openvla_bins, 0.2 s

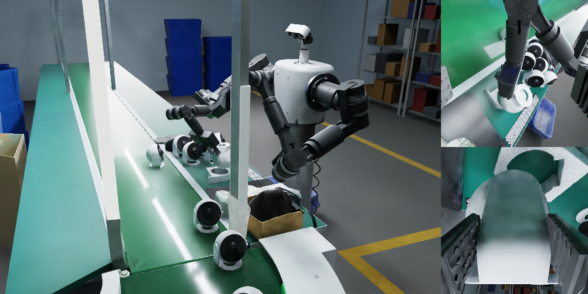R -31 23 1990, 47 66 59, -69 -15 71, 44. L -30 -166 1708, -50 30 81, 31 -81 49, 80. Camera 866, 0 -94 -34

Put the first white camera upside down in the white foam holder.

124 128 135 138 128 137 0 128 128 128 128 128 128 255
